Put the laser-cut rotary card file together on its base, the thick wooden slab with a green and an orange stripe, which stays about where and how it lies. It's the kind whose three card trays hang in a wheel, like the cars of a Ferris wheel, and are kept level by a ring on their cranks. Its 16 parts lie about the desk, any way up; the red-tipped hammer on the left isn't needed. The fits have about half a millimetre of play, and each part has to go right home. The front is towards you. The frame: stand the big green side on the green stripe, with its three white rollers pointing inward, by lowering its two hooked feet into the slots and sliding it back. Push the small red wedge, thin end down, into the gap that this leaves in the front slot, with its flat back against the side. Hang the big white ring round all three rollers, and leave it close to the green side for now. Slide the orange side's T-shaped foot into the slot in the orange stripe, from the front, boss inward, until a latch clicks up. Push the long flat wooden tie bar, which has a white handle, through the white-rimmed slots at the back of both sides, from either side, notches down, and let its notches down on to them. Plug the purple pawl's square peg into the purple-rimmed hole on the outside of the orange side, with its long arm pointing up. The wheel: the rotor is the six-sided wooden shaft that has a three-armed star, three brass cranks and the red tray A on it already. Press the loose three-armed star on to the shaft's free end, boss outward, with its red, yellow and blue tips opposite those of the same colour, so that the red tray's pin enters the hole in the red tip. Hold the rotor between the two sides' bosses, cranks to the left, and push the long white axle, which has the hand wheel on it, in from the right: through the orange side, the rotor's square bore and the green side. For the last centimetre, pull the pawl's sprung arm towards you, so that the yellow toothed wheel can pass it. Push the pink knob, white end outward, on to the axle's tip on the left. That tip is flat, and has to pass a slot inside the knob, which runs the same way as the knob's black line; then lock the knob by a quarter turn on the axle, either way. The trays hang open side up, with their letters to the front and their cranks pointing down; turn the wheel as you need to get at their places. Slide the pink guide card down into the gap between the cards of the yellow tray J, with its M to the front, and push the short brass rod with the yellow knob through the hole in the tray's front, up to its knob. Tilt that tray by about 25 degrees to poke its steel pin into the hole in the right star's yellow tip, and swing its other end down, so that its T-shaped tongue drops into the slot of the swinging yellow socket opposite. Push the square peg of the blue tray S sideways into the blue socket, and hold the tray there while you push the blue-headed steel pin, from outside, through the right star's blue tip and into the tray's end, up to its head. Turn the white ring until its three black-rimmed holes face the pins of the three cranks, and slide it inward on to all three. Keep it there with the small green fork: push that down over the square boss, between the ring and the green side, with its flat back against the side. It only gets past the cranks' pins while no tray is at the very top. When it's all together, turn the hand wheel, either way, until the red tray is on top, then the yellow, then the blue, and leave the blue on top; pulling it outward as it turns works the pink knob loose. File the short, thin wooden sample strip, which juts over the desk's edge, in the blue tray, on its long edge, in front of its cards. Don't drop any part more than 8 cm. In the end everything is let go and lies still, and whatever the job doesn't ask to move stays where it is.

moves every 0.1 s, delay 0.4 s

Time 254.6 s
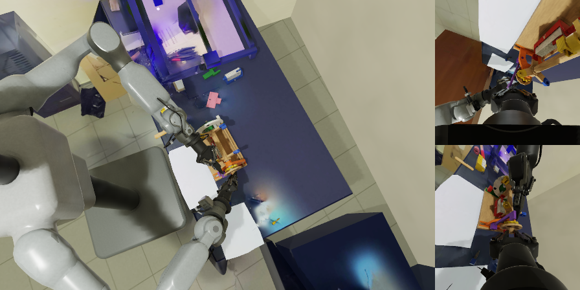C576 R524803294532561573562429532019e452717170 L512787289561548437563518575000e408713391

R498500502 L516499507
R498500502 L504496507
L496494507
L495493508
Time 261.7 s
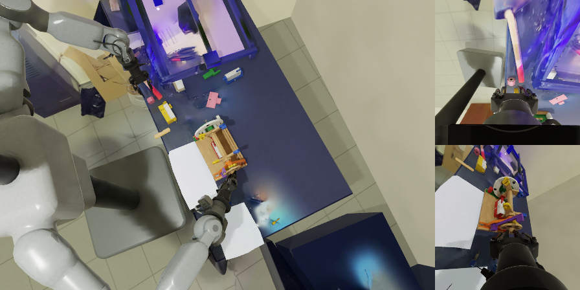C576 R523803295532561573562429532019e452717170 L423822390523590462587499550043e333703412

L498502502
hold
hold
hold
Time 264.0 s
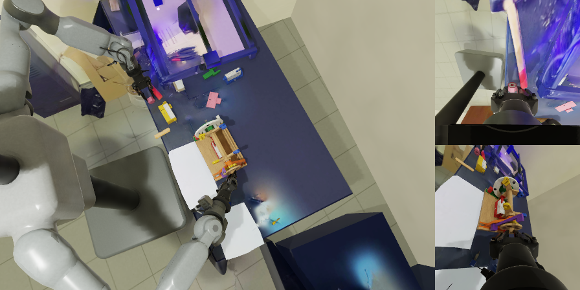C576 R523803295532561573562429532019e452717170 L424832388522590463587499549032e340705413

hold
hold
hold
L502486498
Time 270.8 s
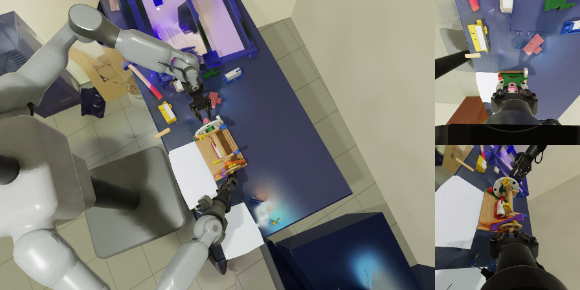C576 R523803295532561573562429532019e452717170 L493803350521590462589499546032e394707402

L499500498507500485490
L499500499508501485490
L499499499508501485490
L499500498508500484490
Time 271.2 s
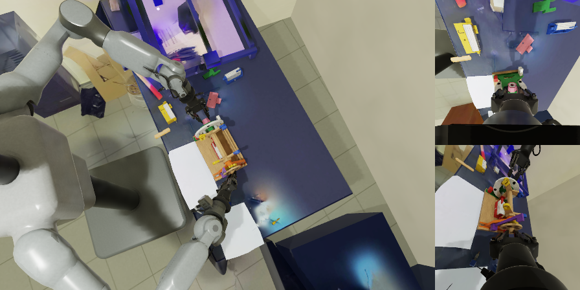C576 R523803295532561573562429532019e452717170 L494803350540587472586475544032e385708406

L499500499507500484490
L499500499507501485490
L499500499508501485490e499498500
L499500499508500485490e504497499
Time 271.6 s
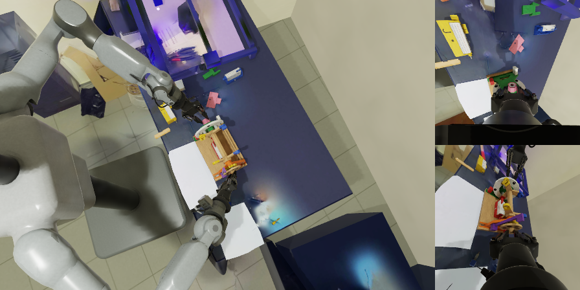C576 R523803295532561573562429532019e452717170 L494802350558579482578452540032e379710408

L498500499508501485490
L499500499508501485490
L499501499508500485490e509507496
L499501498508500485490e514506494
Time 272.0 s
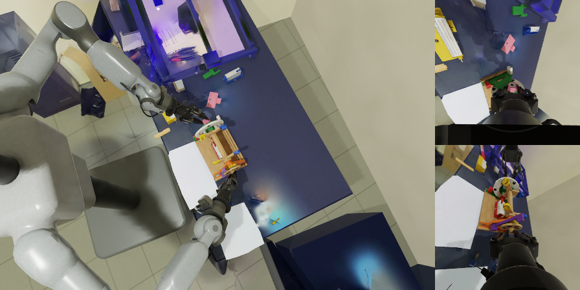C576 R523803295532561573562429532019e452717170 L494802350576564491563429533032e376713409

L499501498508501485490
L499501498508501485490
L499501499508500485490e516513491
L500501499508500485490e520512489
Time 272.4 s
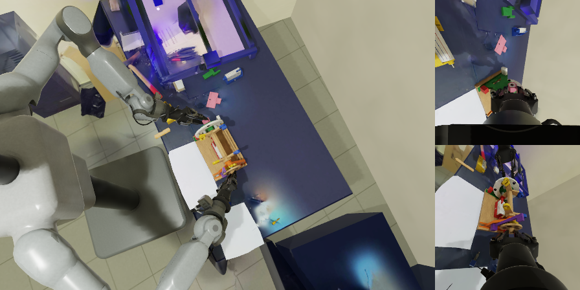C576 R523803295532561573562429532019e452717170 L494802351587548497548416525032e378716408

L500501498509501485490
L500501499509501485490
L500501499508501485490
L500501499508501485490e520518483
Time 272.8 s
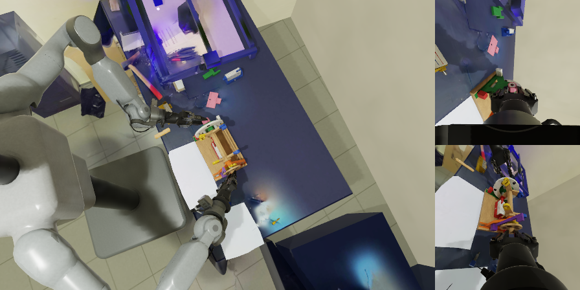C576 R523803295532561573562429532019e452717170 L494802351596528502528405515032e383722405

L500501499509501485490e521518481
L500501498506501491490
L500501499502500497490
hold
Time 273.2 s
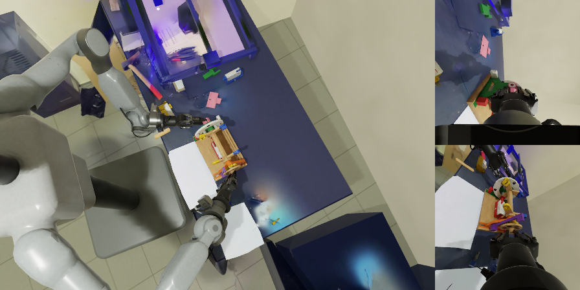C576 R523803295532561573562429532019e452717170 L494802351600506503506400504032e387730400

hold
hold
hold
L500500499500501500514
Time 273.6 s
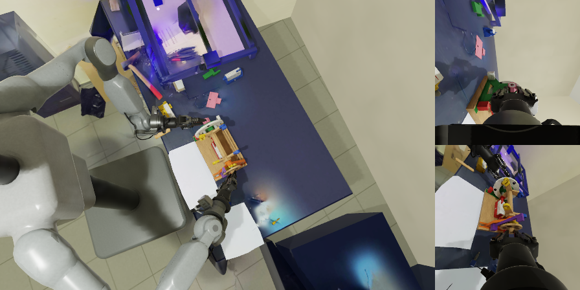C576 R523803295532561573562429532019e452717170 L494802351600496503496400498032e392734396

L500500500
L500500500500500500506e508494498
L500500503e508494498
hold
L499500502
L499501503
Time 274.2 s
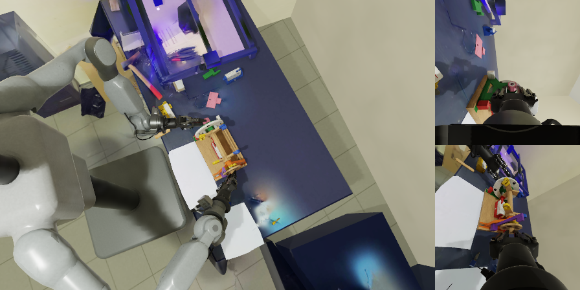C576 R523803295532561573562429532019e452717170 L494802351600496503496400498042e392733395

hold
L492501500
L486500500
L484501500
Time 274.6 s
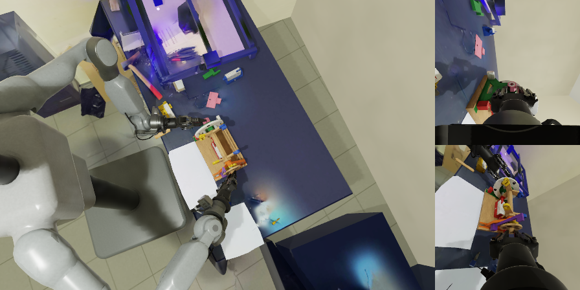C576 R523803295532561573562429532019e452717170 L494802350600495503495400498039e393733395

L486503499e510492498
L489502499e514491495
L493500496
L493500499
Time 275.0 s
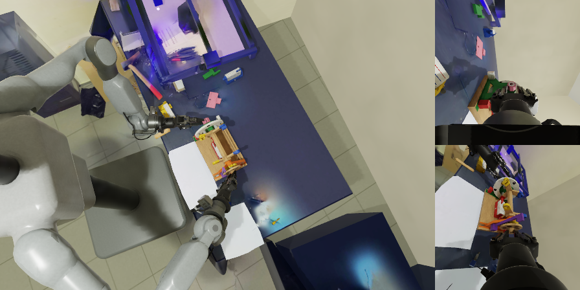C576 R523803295532561573562429532019e452717170 L491802351600495503495400498039e393732396

L493500499
L493501501
L493502500e505497499
L494502500e506496498
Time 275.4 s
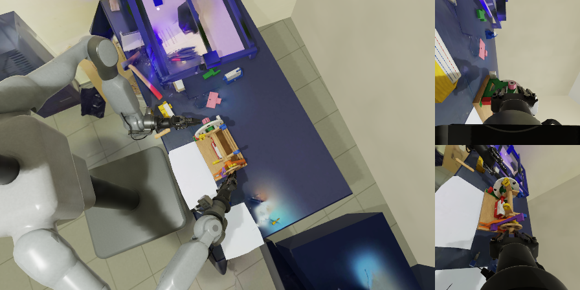C576 R523803295532561573562429532019e452717170 L487802350600495503495400498039e395731395

L498500498
hold
hold
hold
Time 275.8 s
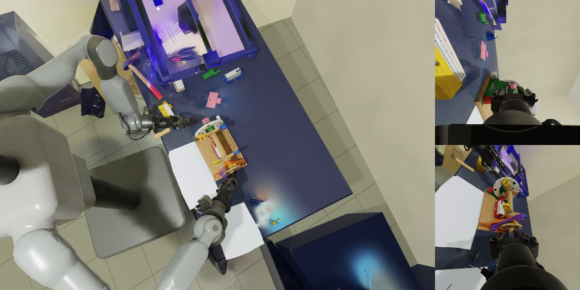C576 R523803295532561573562429532019e452717170 L484803351600495503496400498039e395730395

R501499500504500494490
R501498501507500487490
R500499500509500484490
R499499500509500484490
R499499500508500485490
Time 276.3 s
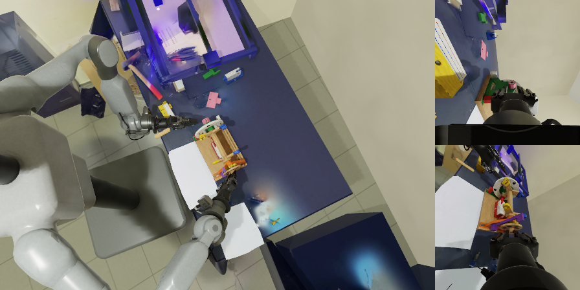C576 R523803295533559574561427532019e452718170 L484802350600495503496400498039e396730395

R499499500508500485490
R500499501509500484490
R500500501509500484490
R499500502505500491490
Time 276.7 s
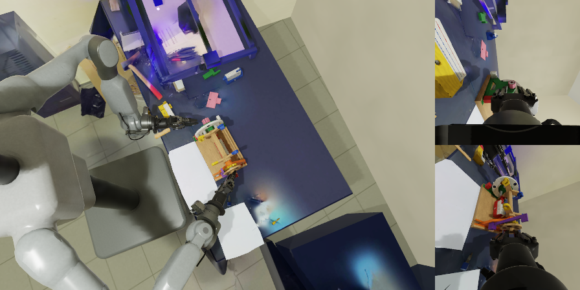C576 R523803295545540580541411521019e450722169 L484802350600495503495400498039e396730395

R499500502
hold
hold
hold
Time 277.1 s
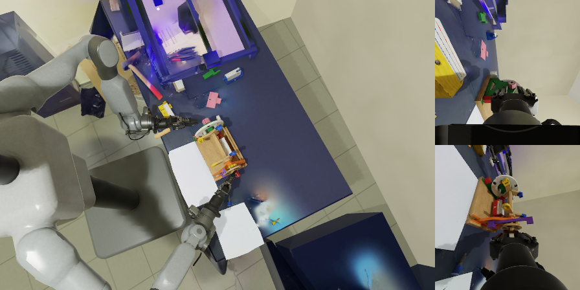C576 R523802295551523583524404512019e449727170 L484802350600495503495400498039e396730395

R500499500500500500509
hold
R500499500501500500514
R500500500501500500507
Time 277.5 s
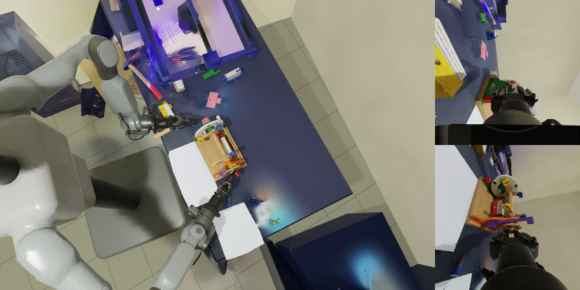C576 R523802295551522583523403511019e449728170 L484802350600495503495400498039e396730395

hold
R500503498
R500502498
R500502499
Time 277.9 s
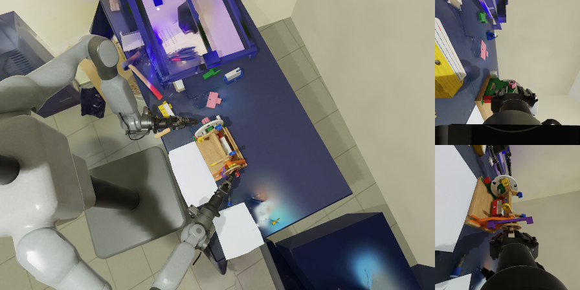C576 R523802295551521583523403511025e449728170 L484802350600495503495400498039e396730395

R501502499
R497500492
R492498488
R491497486
R492498488
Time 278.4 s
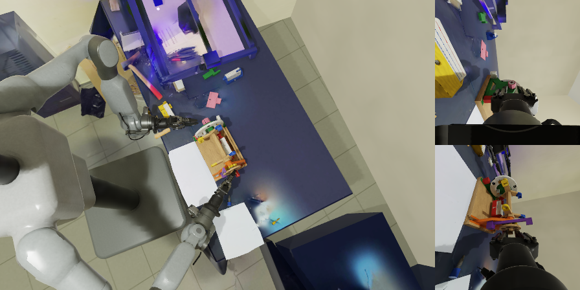C576 R523802295551521583523403510027e449728170 L484802350600495503495400498039e396730395

R494498491
R495499493
R495498494
R495498494
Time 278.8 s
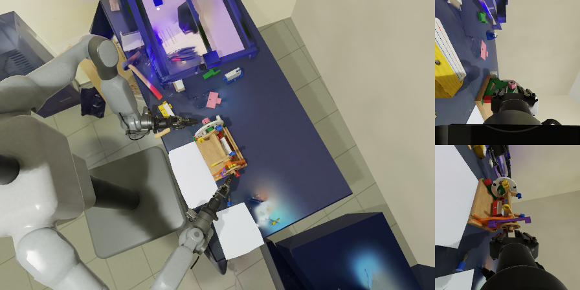C576 R521801291551521583523403510026e447726168 L484802350600495503495400498039e396730395

R495498495
R495498495
R497499497
R498500498
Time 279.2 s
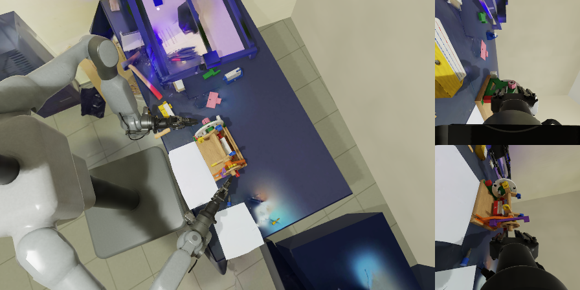C576 R520800288551521583523403510026e446724165 L484802350600495503495400498039e396730395

hold
hold
hold
hold
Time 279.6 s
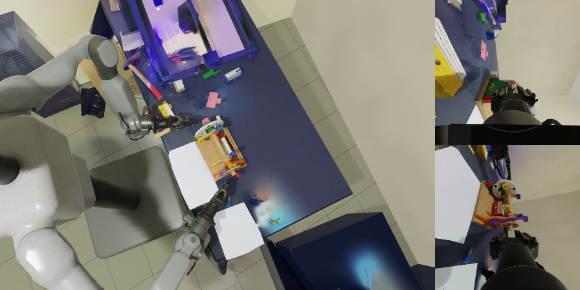C576 R519800287551521583523403510026e445723164 L484802350600495503495400498039e396729395

L493504504495501506527
L487507508491502512527
L483507512489502515519
L483506510489503514500
L482506510489503514500
L482507511489502514500e498464508
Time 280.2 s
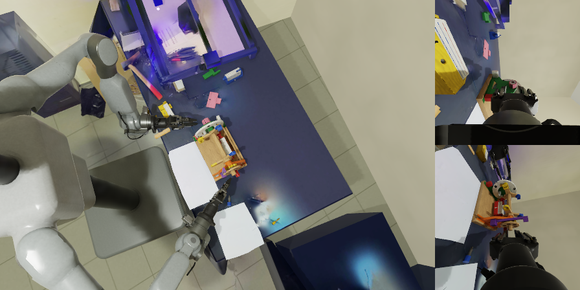C576 R519800287551521583523403510026e445723164 L483804351600502502501400503054e395727396

L483506510489502514500e501463505
L484507509490504514500
L483506512489503514500
L483506513489502514500
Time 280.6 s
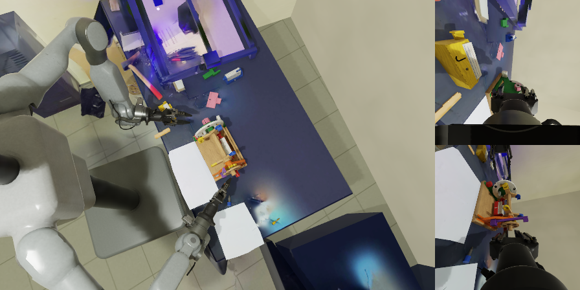C576 R518800287551521583523403510026e445723164 L476807355597522496523404519065e390714403

L484506512490502514500e494470502
L484506512490502514500e497471500
L484507511490503514500
L484507513489502514500
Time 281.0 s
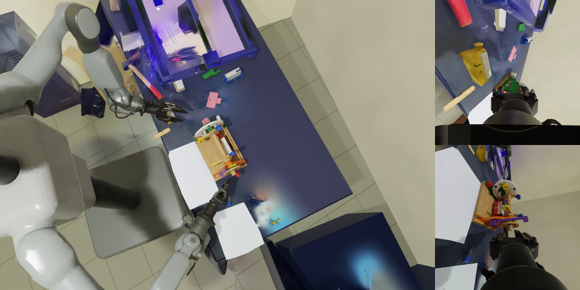C576 R518800287551521583523403510026e445723164 L469811359590541487543416532065e388701405

L485507515490502514500
L485506515490502513500
L485506515490502513500
L485507516490502514500
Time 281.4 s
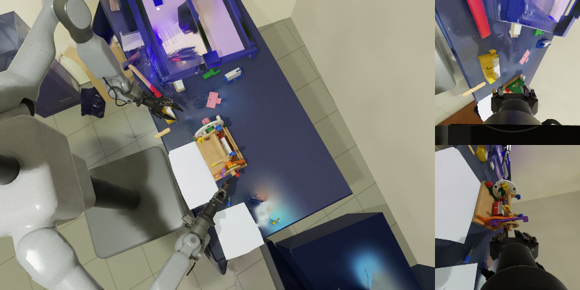C576 R518800287551521583523403510026e445723164 L460815362577558473563436544065e384690406

L486507515490502513500e479502508
L486507515490502513500e475508510
L488506515490501512500
L491505512492502510500
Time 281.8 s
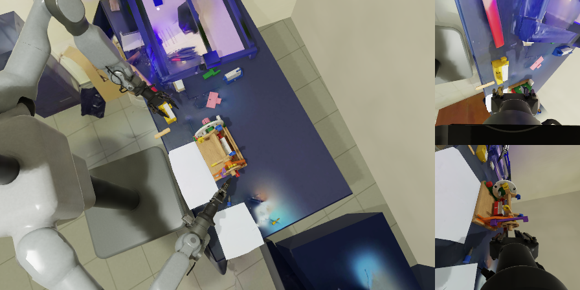C576 R518800287551521583523403510026e445723164 L454817366565566462574456550065e381685407

L492505510495502508500e485512506
L496504506498501504500e477514508
L498502506497499503500
L495502503496500505500
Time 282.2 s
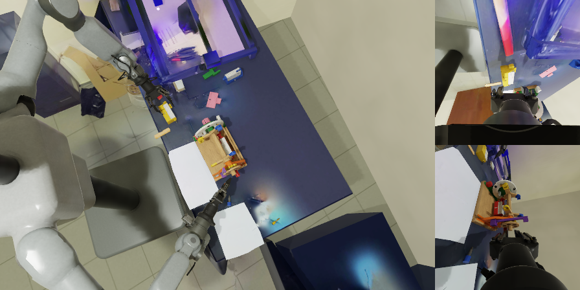C576 R518800287551521583523403510026e445723164 L448820370550570450583479552065e375687409

L495503506497501504500e489511504
L496503505497501504500e486513504
L496503506497500504500
L497503505497500504500
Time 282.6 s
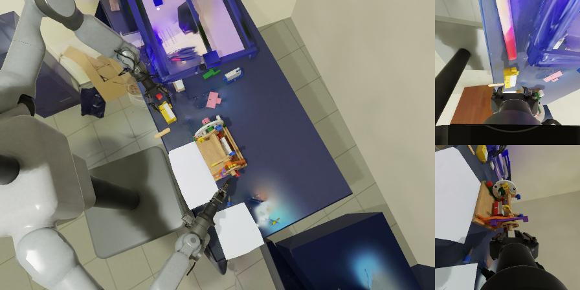C576 R518800287551521583523403510026e445723164 L445821372543571444585490552065e370691411

L497503504498500503500e492510502
L498502503e490508502
L500500502
hold
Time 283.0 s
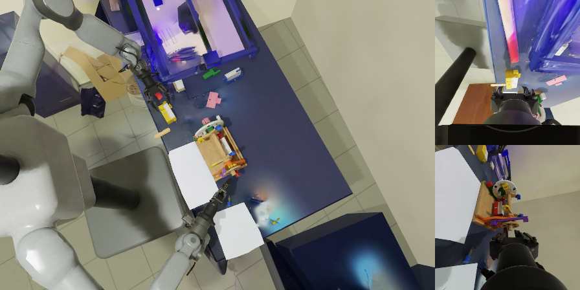C576 R518800287551521583523403510026e445723164 L443822373539571441586496551065e368693412

hold
hold
hold
hold
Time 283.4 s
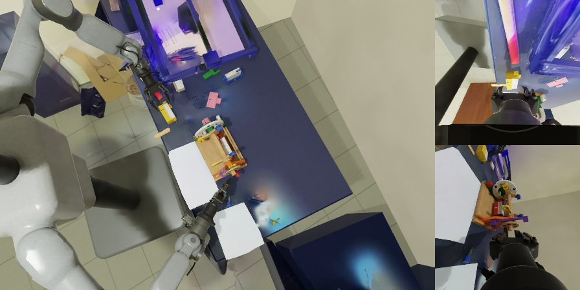C576 R518800287551521583523403510026e445723164 L443822374537571440586498551065e367696412

L502507496
L505511492
L506511490
L506508492e498512501
L503505495e492512502
L503503497
L503504497
L504505497
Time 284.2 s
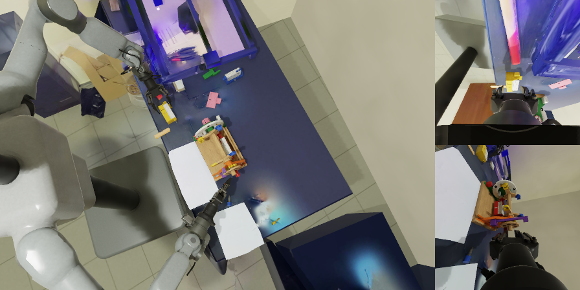C576 R518800287551521583523403510026e445723164 L444826371537571440586498551065e369698412

L504504496
L504503496e496509501
L503504496e494510501
L502502498
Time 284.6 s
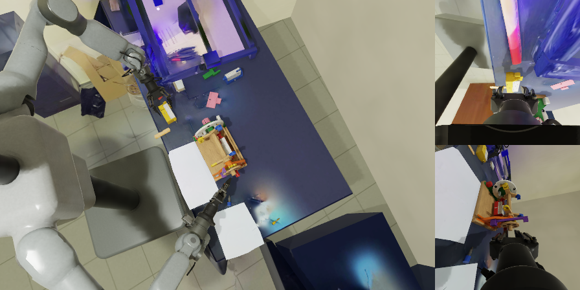C576 R518800287551521583523403510026e445723164 L445828370537571440586499551065e368701412

L501501499500500500460
L501500500500500500460
L501500501500500500460
L501500501500500500460
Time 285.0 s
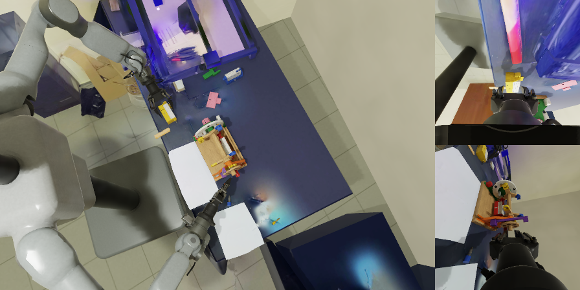C576 R518800287551521583523403510026e445723164 L446829368537571440586499551065e367703412

L501500500500500500460
L500500500500500500460
hold
hold
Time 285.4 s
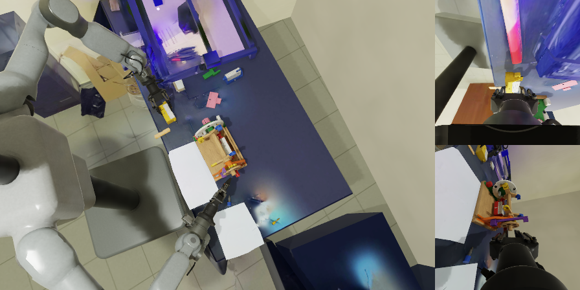C576 R518800287551521583523403510026e445723164 L446829368537571440586499551047e367704412

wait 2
L502485498501500499490
L503470497502501498490
L512464488506503492490
L517469480510504488490
L517472472510505487490e481494502
L517474473510505487490e484498501
